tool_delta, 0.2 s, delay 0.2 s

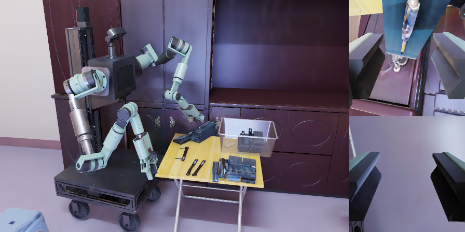R -102 755 1267, 27 96 -9, -36 1 -93, 41. L 165 748 1950, 45 69 56, -86 18 48, 39. Camera 905, 0 34 94, 100 0 0

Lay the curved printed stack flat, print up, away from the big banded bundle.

R500500500500500500501 L488494466501500500501
